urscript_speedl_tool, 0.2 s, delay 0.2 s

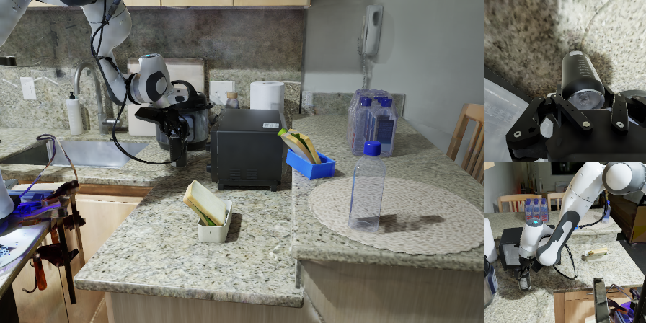R -244 419 1405, 18 95 24, -78 -1 63, 67. Camera 512, 0 33 94, 100 0 0

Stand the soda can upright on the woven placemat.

speedl(in_tool([-0.001, 0.002, 0.000, 0.00, 0.00, 0.00]), a=5)
rq_move(175)
